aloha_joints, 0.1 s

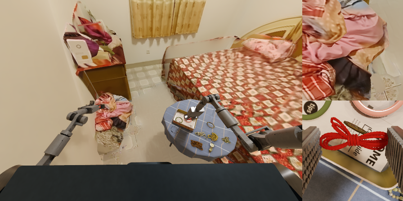R joints -77 85 90 -83 21 84 11, 518 -353 108, 15 -1 -99, 5 -100 2, 48. L joints 74 104 -95 -80 9 44 -19, 613 440 195, 75 0 -66, 1 -100 1, 81. Torso joints 180. Base. Camera 60 -1 911, 64 -1 -76, -1 -100 1
[1.292, 1.809, -1.660, -1.393, 0.158, 0.760, -0.324, 1.00, -1.340, 1.481, 1.571, -1.450, 0.363, 1.464, 0.196, 0.59, 0.180, 0.000, 0.000, 0.000]

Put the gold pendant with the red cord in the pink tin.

[1.292, 1.809, -1.660, -1.393, 0.157, 0.760, -0.324, 1.00, -1.249, 1.570, 1.573, -1.301, 0.263, 1.386, 0.297, 0.03, 0.180, 0.000, 0.000, 0.000]
